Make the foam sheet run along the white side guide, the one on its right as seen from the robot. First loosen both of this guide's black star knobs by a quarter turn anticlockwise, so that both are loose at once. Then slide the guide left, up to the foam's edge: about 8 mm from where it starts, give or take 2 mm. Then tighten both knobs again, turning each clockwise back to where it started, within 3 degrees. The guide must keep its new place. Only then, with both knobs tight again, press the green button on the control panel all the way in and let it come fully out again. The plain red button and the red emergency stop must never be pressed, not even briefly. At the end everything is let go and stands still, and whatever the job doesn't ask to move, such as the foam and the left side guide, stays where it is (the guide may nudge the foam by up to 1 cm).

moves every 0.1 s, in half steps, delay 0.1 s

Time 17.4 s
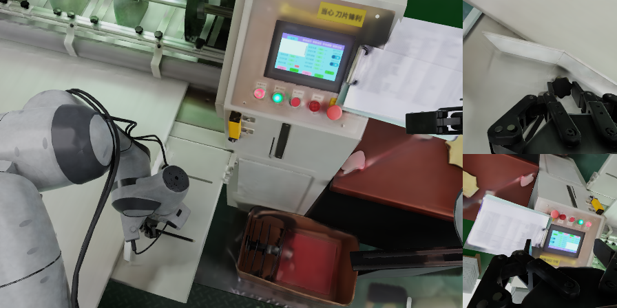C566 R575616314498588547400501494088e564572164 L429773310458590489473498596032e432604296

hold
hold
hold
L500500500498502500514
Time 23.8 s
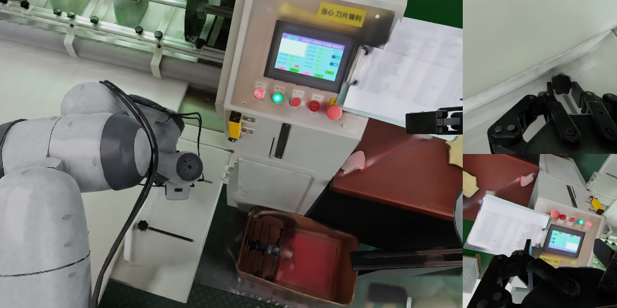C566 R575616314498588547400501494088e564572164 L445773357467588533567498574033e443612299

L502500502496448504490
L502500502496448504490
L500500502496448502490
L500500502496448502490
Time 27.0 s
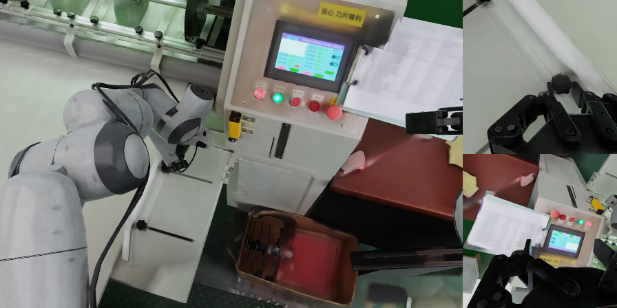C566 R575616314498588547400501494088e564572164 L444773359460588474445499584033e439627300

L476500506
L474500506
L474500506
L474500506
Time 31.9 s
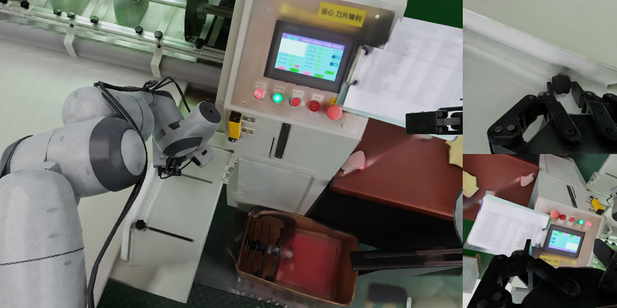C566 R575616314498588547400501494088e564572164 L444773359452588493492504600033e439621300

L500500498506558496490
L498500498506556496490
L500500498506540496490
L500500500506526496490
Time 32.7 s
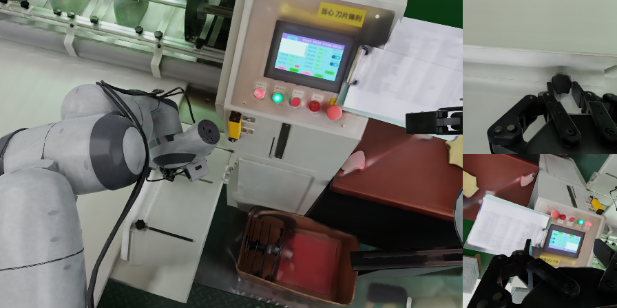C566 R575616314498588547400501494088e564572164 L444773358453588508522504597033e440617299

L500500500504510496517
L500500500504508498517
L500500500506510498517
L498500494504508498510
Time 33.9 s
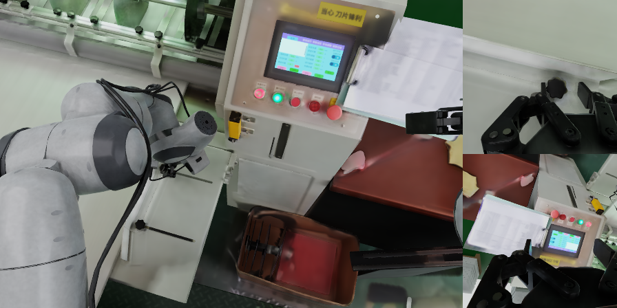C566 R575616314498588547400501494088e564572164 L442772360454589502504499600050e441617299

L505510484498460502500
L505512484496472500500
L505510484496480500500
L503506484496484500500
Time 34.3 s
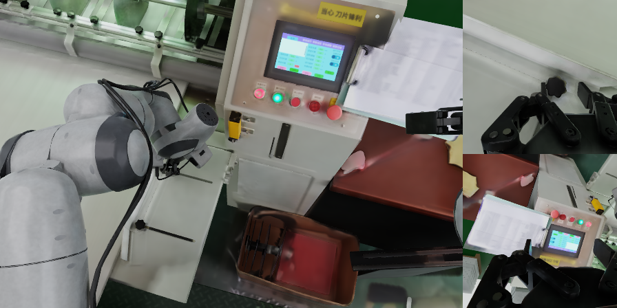C566 R575616314498588547400501494088e564572164 L442772361453588496490499599050e441619300

L503504484496486500500
L503502484496488500500
L503502488498490500500
L503502492498494500500
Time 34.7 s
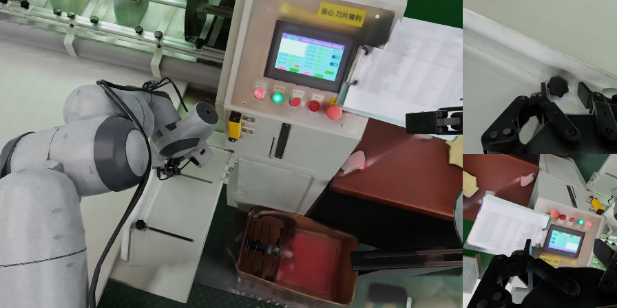C566 R575616314498588547400501494088e564572164 L443773360453588494486500599050e440620300

L500502494
hold
hold
hold
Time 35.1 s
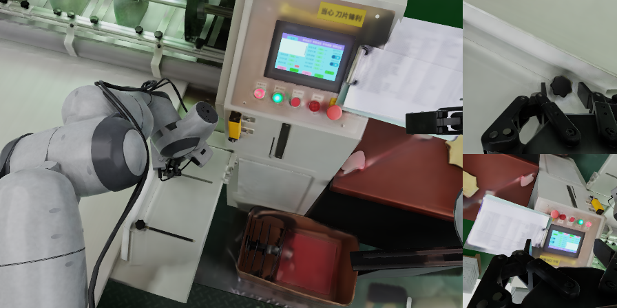C566 R575616314498588547400501494088e564572164 L443773359454588492483500599050e440621300

hold
L500500500500500500460
L500500500500502500460
L500500500500502500460
L500500500500504500464
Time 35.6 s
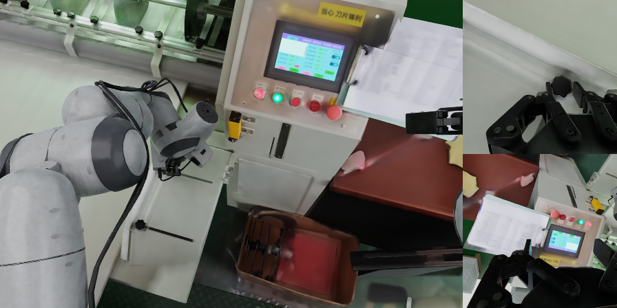C566 R575616314498588547400501494088e564572164 L443773358454588492483500599034e440621300

L500500500500514500468
L500500500500522500468
L500500500500538500468
L500500500500552500490
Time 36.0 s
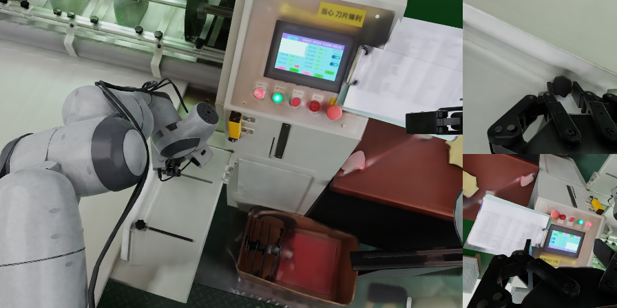C566 R575616314498588547400501494088e564572164 L443773358453588493486501599033e440621300

L500500500500560498490
L500500500500564496490
L500500500500564496490
L500500500500564496490
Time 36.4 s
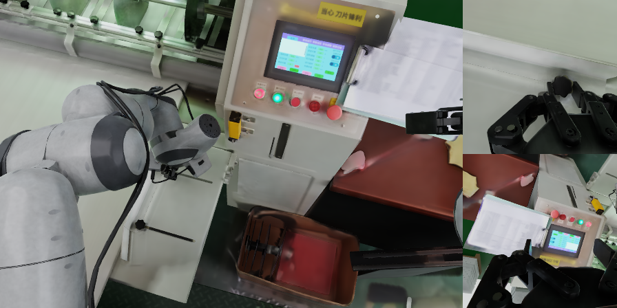C566 R575616314498588547400501494088e564572164 L443773358452587504510501599033e440618300

L500500500500564496490
L500500500500564496490
L500500500500564496490
L500500500498562496490
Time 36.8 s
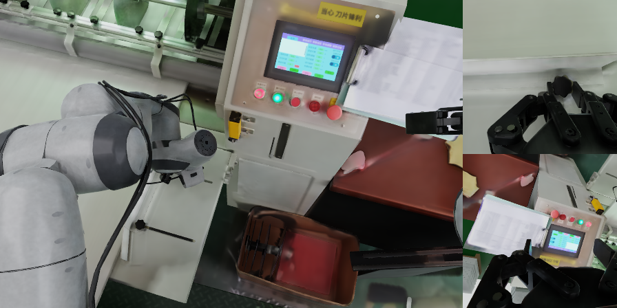C566 R575616314498588547400501494088e564572164 L443773358455587518538501592033e441615299

L500500500498558496490
L500500500498554496490
L500500500498540496490
L500500500498526498490
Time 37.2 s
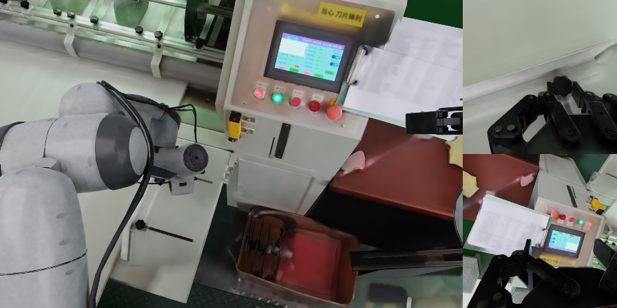C566 R575616314498588547400501494088e564572164 L443773358461588528560501580033e441613299

L500500500498514498490
L500500500500512498490
L500500500500512498490
L500500500500510498517
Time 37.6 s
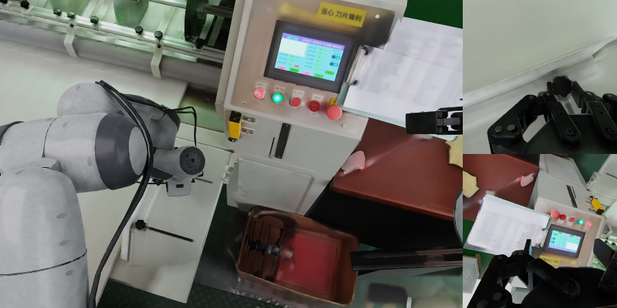C566 R575616314498588547400501494088e564572164 L443773358463588530564501577033e441613299

L500500500500510498517
L500500500500510498517
L502500498498510498510
L509482491498504498500
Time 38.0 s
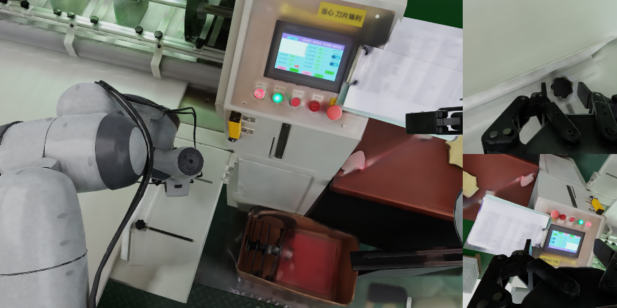C566 R575616314498588547400501494088e564572164 L442773358464588531566500575050e441613299

L517464483
L515448461500488500500
L509434434500474500500
L496436414500458502500
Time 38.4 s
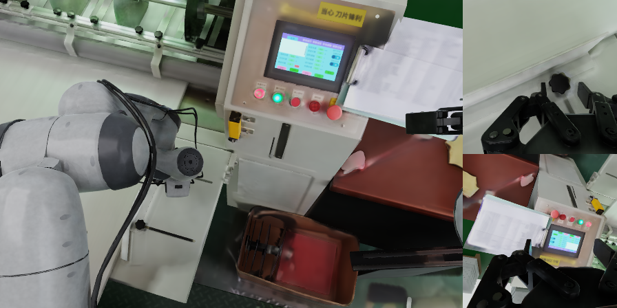C566 R575616314498588547400501494088e564572164 L444772357466589531566499575050e442611298

L483442401498450504500
L475452398498446504500
L471460396498444504500
L469468396498444504500
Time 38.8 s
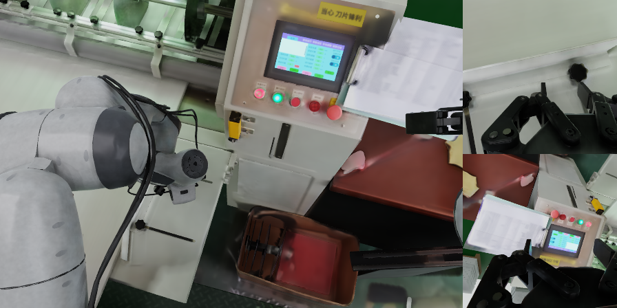C566 R575616314498588547400501494088e564572164 L443767347461589523548498588050e443604297

L469472398498444504500
L469474400496442502500
L469476400496442502500
L467478401496442502500
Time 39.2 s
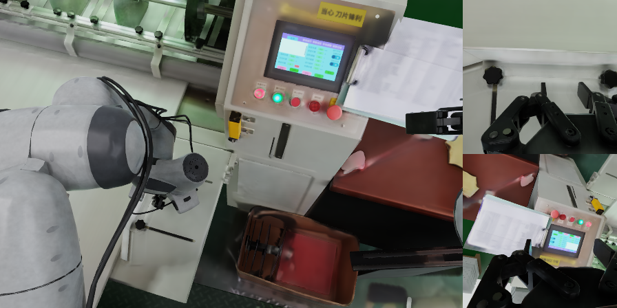C566 R575616314498588547400501494088e564572164 L439767335456589512524499597050e443601296

L465480401498444502500
L467482401498444500500
L469486404496446500500
L477484424496458502500
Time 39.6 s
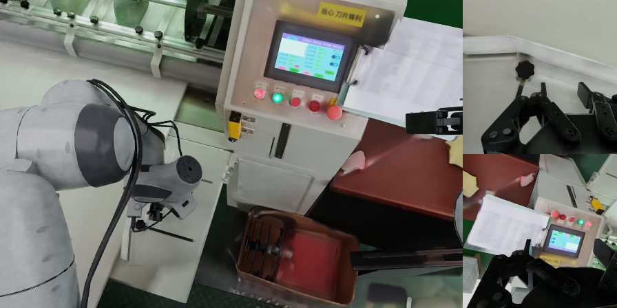C566 R575616314498588547400501494088e564572164 L434767323455589500498499600050e440600296

L480492436496466502500
L483498449498474500500
L485504453498478500500
L487508457496480500500
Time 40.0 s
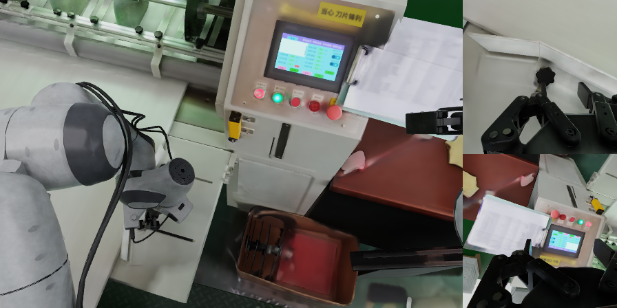C566 R575616314498588547400501494088e564572164 L430768317455589494483499599050e437601295

L491510461496484500500
L494512468496488500500
L496514474496490498500
L496516478496492498500
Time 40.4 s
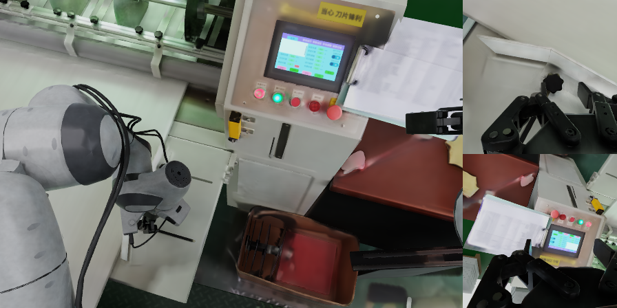C566 R575616314498588547400501494088e564572164 L428770314455589491478499598050e435602296

L495518482496494498500
L495520486498494498500
L499516488498494498500
L503512490
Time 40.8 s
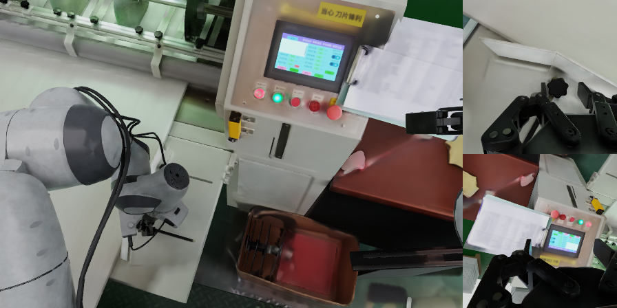C566 R575616314498588547400501494088e564572164 L427771312455589490477499597050e435603296

L505508492
L505504492
L505504492
L505504492
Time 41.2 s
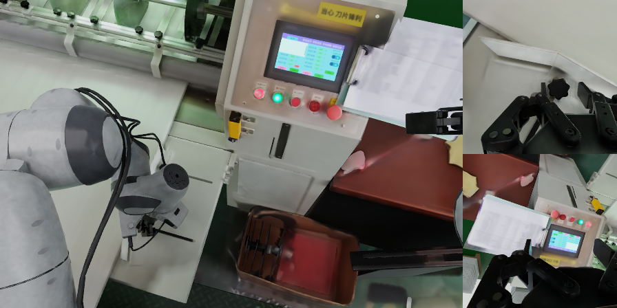C566 R575616314498588547400501494088e564572164 L426772312455588489476499597050e435604296

L504502494
L506502496
L506500498
L504498498
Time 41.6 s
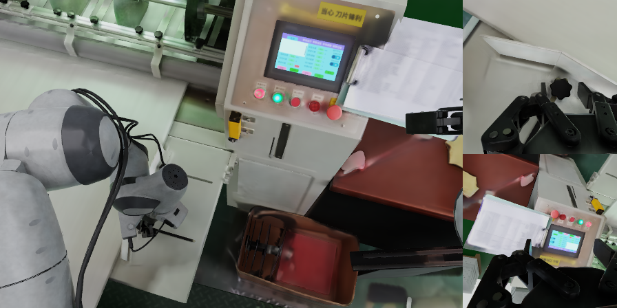C566 R575616314498588547400501494088e564572164 L427773311456589489475500597050e434604296

hold
hold
hold
hold
hold
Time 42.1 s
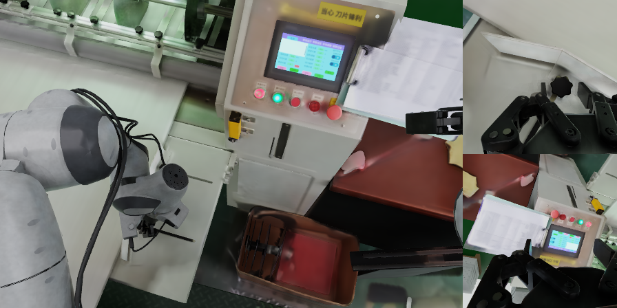C566 R575616314498588547400501494088e564572164 L427773311456589488474500597050e434604296

L498500500500502500460
L498500500500502500460
L498500500500504500460
L498500500500504500464
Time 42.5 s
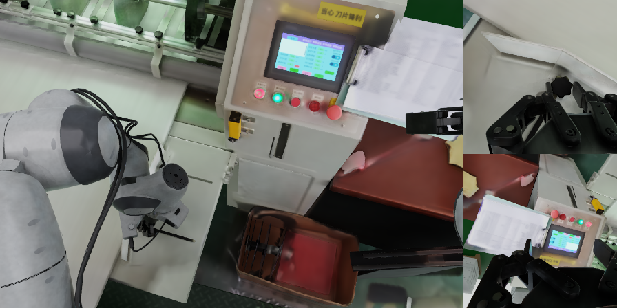C566 R575616314498588547400501494088e564572164 L427773311456589488474500597034e434604296

L498500500500514500468
L498500500500522500468
L498500500500536500468
L500500500500544500490
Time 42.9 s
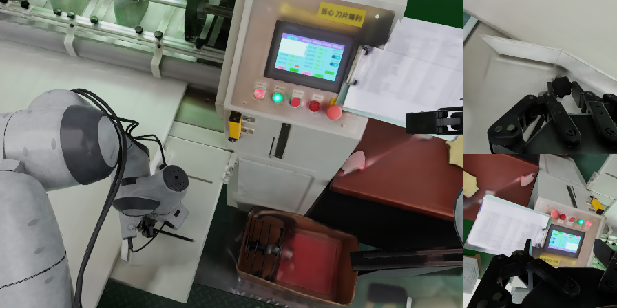C566 R575616314498588547400501494088e564572164 L427773311456589490479500598033e434604296

L500500500500550500490
L500500500500552500490
L498500500502552500490
L498500500502552498490
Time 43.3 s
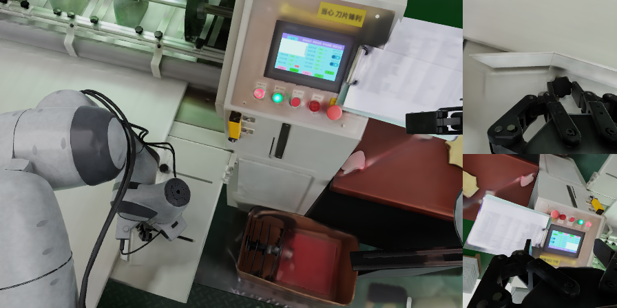C566 R575616314498588547400501494088e564572164 L427773311454589499500501600033e436604296

L498500500500550498490
L498500500500550498490
L498500500500548498490
L498500500500550498490
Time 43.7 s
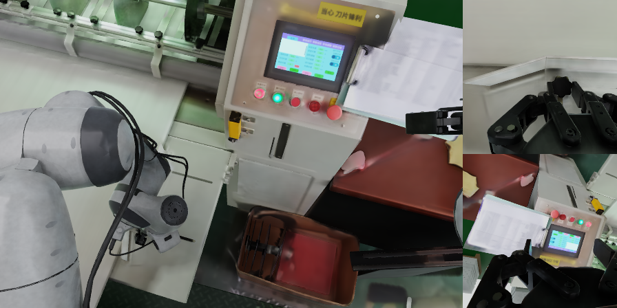C566 R575616314498588547400501494088e564572164 L427773311456589513529501596033e439603296

L498500500500546498490
L498500500502544498490
L498500502502530500490
L500500502502516500490
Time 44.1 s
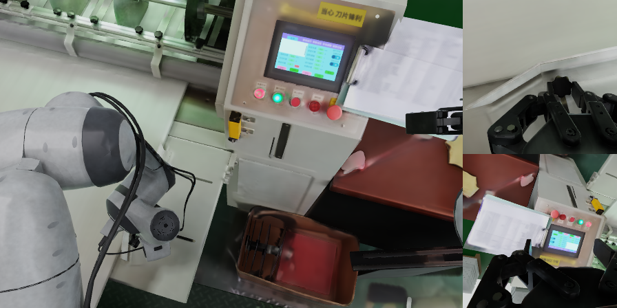C566 R575616314498588547400501494088e564572164 L427773311461589522551501586033e439603296

L500500502502508500490
hold
hold
hold
